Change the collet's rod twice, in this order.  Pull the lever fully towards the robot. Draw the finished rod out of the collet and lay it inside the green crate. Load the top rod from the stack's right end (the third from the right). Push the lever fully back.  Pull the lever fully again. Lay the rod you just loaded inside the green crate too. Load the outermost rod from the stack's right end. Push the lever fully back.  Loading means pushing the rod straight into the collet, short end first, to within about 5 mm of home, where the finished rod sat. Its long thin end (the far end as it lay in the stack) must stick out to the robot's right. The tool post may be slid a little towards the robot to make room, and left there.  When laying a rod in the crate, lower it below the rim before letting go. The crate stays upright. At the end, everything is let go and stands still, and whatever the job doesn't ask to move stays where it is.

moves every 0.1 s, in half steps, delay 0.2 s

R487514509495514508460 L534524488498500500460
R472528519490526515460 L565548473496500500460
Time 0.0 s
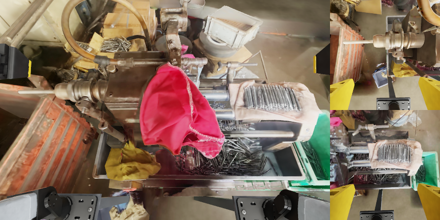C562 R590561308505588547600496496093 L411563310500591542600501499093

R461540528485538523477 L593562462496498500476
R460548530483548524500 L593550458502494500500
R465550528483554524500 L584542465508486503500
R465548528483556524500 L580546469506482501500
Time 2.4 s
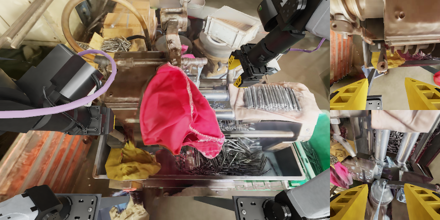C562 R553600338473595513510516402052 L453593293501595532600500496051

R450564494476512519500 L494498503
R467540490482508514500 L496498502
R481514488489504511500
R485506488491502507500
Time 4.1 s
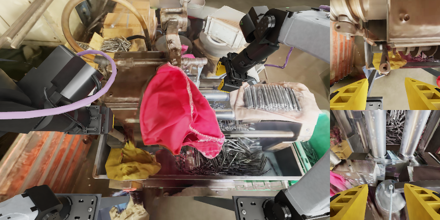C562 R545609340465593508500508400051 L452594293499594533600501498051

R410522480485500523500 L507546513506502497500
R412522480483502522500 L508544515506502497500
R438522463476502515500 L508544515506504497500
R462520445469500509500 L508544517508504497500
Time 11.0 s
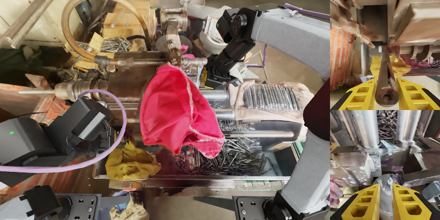C562 R534612339466594497498496400015 L452611289501589546600500497025

R477524493493500505500 L494512465524496503490
R479518494495500506500 L494506477516496502490
R477518493495500506500 L494506481514496502490
R475518493495500508500 L494504483512498501490
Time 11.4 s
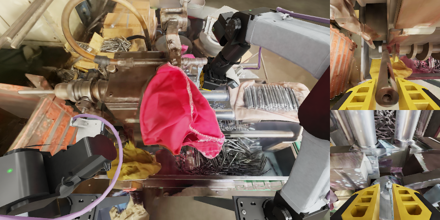C562 R532615339467594494499493400015 L452614283501581558600501498025

R477516493495500508500 L494504485510498501490
R477520491495502508500 L493502487508498501490
R475520491495502508500 L493502489508498503490
R475516491495500509500 L493502489508498503490
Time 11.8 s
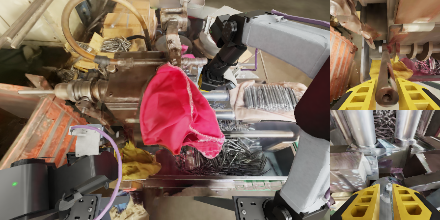C562 R531617339467594493499493400015 L452615280501578563600501498025

R477510493495500509500 L495500489508498501490
R481508494495500508500 L495500489508498501490
R483506494497500508500 L495500491508498501490
R483504494497500508500 L495500489506498501490
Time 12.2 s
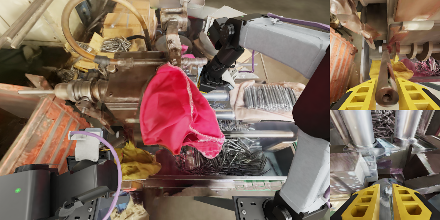C562 R530618338466594492499492400015 L452616279501576565600501498025

R482502496497500508500 L495500489
R483502494497500508500 L495502487504500502490
R483502494497502508500 L495502489
R483502494497500508500 L495502489
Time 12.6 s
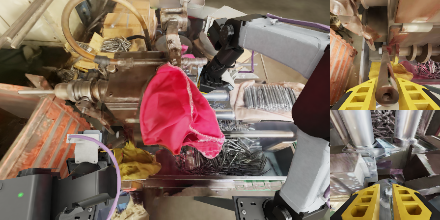C562 R530618338466594492499492400015 L452616279501573568600499499025

R483502494497500508500 L495502489
R483502494497500508500 L495502489
R483502494497500508500 L495502489
R483502494497500508500 L495502489
R485504494497500506500 L495502489
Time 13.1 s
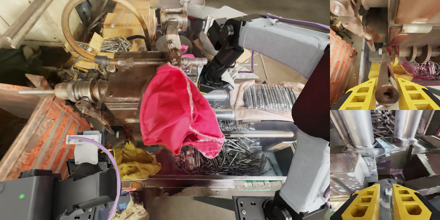C562 R530618338466594492499491400015 L452616279501573569600499500025

R490504497 L495502489
R496504498 L495502489
R498504498 L495502489
L495502489
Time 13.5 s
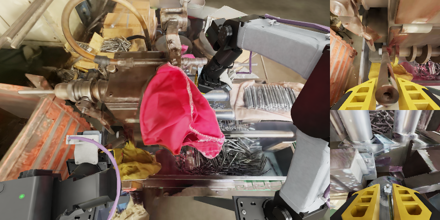C562 R528618338464593491500491400015 L452616279501573569600499500025

L495502489
L495502489
L495502489
L495502489
L495502489
L495502489
L495502489
L495502489
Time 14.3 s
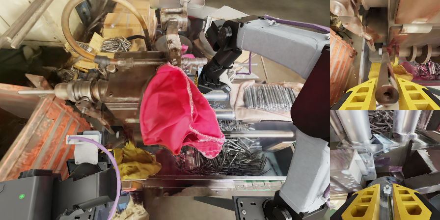C562 R528619338463593491500490400015 L452616279501573569600499500025

R500500500500500500486 L499500494500500502490
R502500500500500500486 L500500500
hold
hold
hold
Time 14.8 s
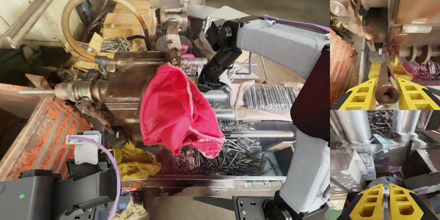C562 R528619337463593491500490400005 L452616279501573569600499500025

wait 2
R509502495498500496507
R513504487495498491500
R528504487493498491500
R540502486493498493500
R556502486491498493500
R566502483489498493500
R580502483487498492500
R585500481489498493500
R595500482489496493500
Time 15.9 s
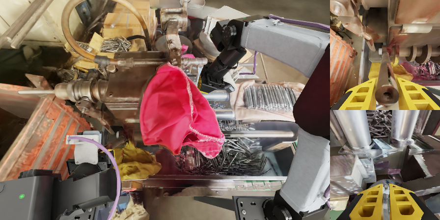C562 R532619337463592489499488401005 L452616279501573569600499500025

R600498483491494493500
R615492477493486493500
R626486470495476491500
R639478459497462492500
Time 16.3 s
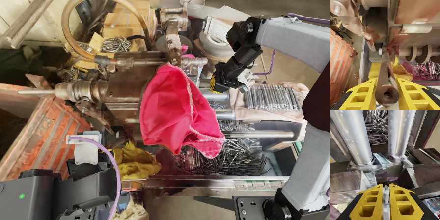C562 R547619337463592486498484401005 L452616279501572569600499500025

R646470450499452490500
R659456443501442488500
R670444440502434486500
R666426438512432483500
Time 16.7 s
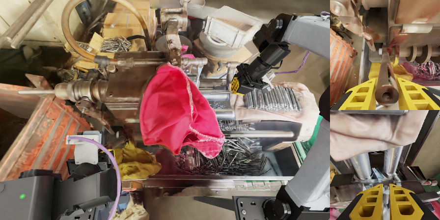C562 R568618333466592482511485402005 L452616279500572569600499500025

R659416431518432480500
R652426434521432478500
R651426444527432475500
R651446442517432476500
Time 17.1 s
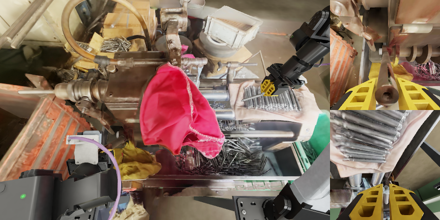C562 R593613328475595482535492407005 L452616279500572569600500500025

R652466438504432478500
R644476440496432479500
R633480442490432479500
R625492441482432482500
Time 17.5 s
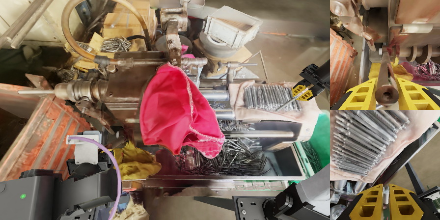C562 R615609321487598487557497418005 L452616279500572569600500500025

R623496439478432483500
R626496438477432485500
R628494434477432485500
R624494431475432491500
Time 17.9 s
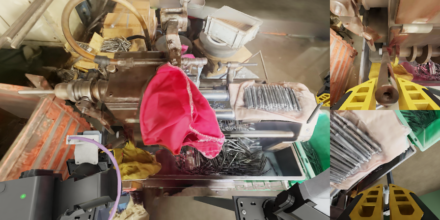C562 R633612315497598480577490437005 L452616279500572569600500500025

R624496433473432493500
R629498442475434493500
R633498444477434491500
R631496442481434490500
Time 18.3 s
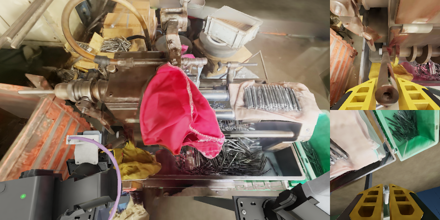C562 R651615307505597474591485461005 L452616279500572569600500500025

R629496440485434488500
R623506441487434489500
R619518447487434489500
R610538454487438489500
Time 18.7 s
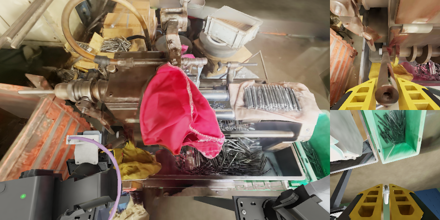C562 R668618299513596474598483487005 L452616279500572569600500500025

R603554457487440489500
R595580464489456489500
R592596470491470489500
R579614477493482489500
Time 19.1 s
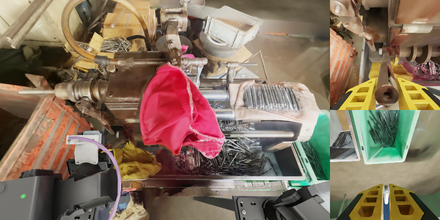C562 R680627293520595477598483512005 L452616279500572569600500500025

R564624481495488489500
R554624482495492489500
R554620486497494488500
R547574489498496486500
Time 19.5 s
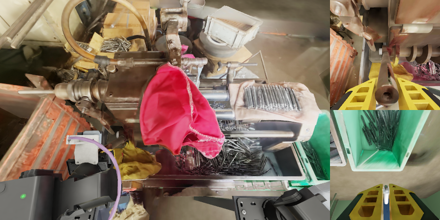C562 R687649290520595477597485518005 L452616279500572569600500500025

R539530490498496486500
R528496501499498488500
R523484511503500488500
R517484506501500490500
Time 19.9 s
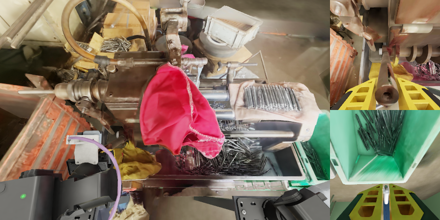C562 R689661290521595478597483519005 L452616279500572569600500500025

R518484502501500492500
R516484500499500494500
R514484498499500494500
R516484498499500494500
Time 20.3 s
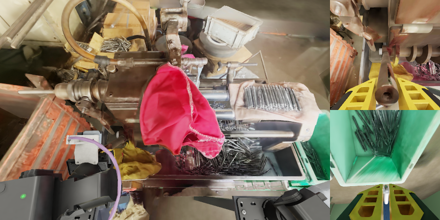C562 R690661290523595478596481519005 L452616279500572569600500500025

R514484498499500494500
R514484498499500494500
R514484500499500494500
R514484498499500494500
R514484498499500494500
R514484498499500494500
R514484498499500494500
R514484498499500494500
R514530500499500494500
R514578500499500494500
R518618502499500494500
R520642502499500494500
R520644502501500492500
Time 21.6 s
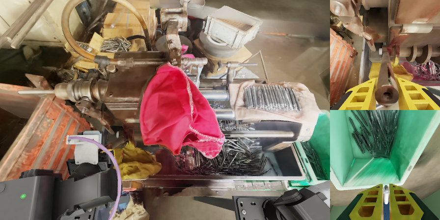C562 R691666291524595479596480519005 L452616279500572569600500500025

R529630507503500488500
R535622512504500486500
R533624512503500488500
R518616504499500494500
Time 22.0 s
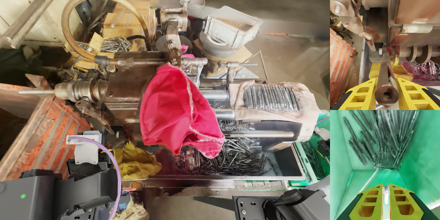C562 R690694290523595479596481519005 L452616279500572569600500500025

R501606492496500500500
R499580492
R499558490
R501530492
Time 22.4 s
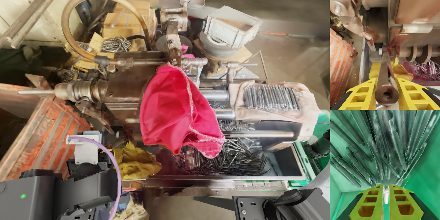C562 R691712291525595480596479519005 L452616279500572569600500500025

R499510490
R495504489
R495506489496500500500
R497506490
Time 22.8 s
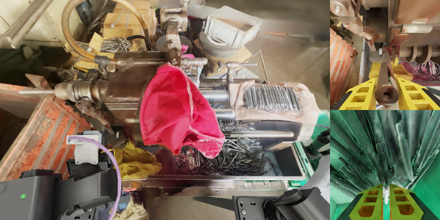C562 R691718291525595480596478519005 L452616279500572569600500500025

R497508490
R503500492
R503500494
R503500494
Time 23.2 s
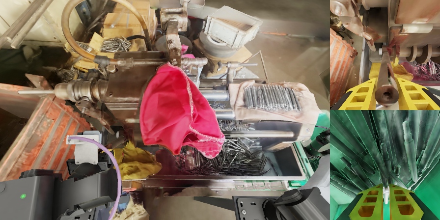C562 R690719290525595480596479519005 L452616279500572569600500500025

R503500494
R503500492
R503500492
R503500492
R503500494
R503500494
R503500494
R505500492
R505500494496500500514
R503500494496500500510
R503500494496500500505
R495504487
R495504487
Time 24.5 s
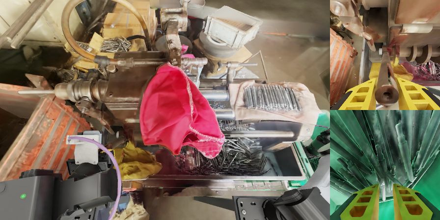C562 R692718291526595480596478518015 L452616279500572569600500500025

R495504489
R495504489
R513458495496500500500
R530412503
R532384506496500498500
R546356519501500492500
R540332519501500490500
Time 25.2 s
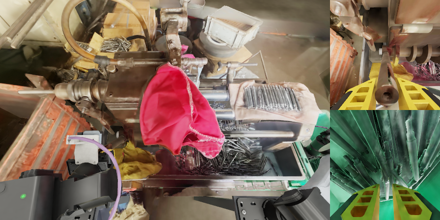C562 R690716290523595479596481519015 L452616279500572569600500500025

R529324513501500492500
R513326506
R512328501
R506332499
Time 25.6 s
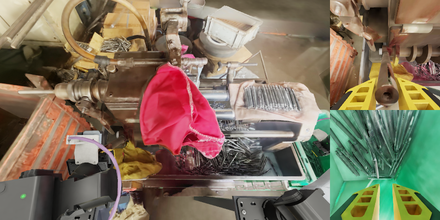C562 R694693293525595480596478519015 L452616279500572569600500500025

R500332496
R502326496496500498500
R504320498496500496500
R492322501
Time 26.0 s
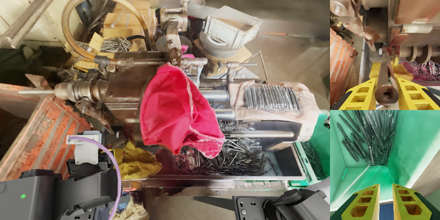C562 R696670294527594481595476518015 L452616279500572569600500500025

R483322506
R467324523498502498500
R454326535502506498500
R432338547506510501500
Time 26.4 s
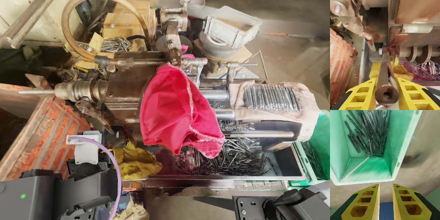C562 R695649295527594481595476519015 L452616279500572569600500500025

R420348553510512503500
R409362558514514504500
R403370562516516504500
R398374565515516506500
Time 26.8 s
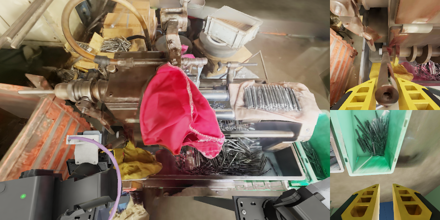C562 R687632303527595483596475516015 L452616279500572569600500500025

R398376569518516504500
R392386570520518504500
R382400565517518508500
R382420569519518506500
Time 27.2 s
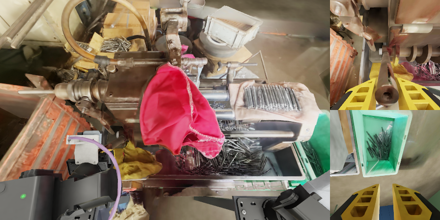C562 R672617318526596488596475510015 L452616279500572569600500500025

R383434576522518502500
R379454575520518500500
R377464573520516500500
R381470575522516498500
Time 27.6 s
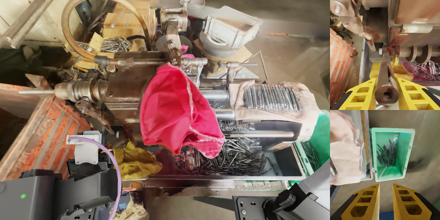C562 R655611331524597494597476504015 L452616279500572569600500500025

R388470582527518497500
R407502576520518500500
R420536566511518505500
R445560544505516511500
